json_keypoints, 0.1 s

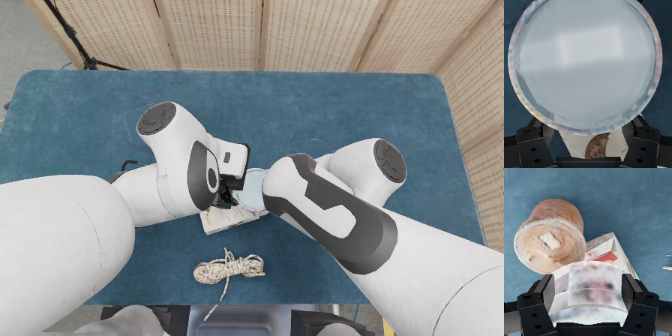R 349 -71 145, 6 41 -91, -99 11 -2, 56. L 358 33 129, -4 -35 -94, -100 9 1, 56. Camera 147 -14 850, 35 2 -94, 9 -100 1
{"right": {"points": [341.7, -120.5, 254.4, 386.8, -75.5, 145.8, 311.1, -67.4, 144.4]}, "left": {"points": [362.8, 74.5, 241.7, 320.3, 36.5, 129.5, 396.1, 29.6, 128.9]}}

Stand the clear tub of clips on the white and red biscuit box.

{"right": {"points": [329.5, -63.8, 257.1, 372.9, -16.9, 148.7, 297.4, -8.8, 148.5]}, "left": {"points": [348.1, 101.7, 249.8, 304.6, 58.4, 139.9, 380.5, 50.1, 139.7]}}
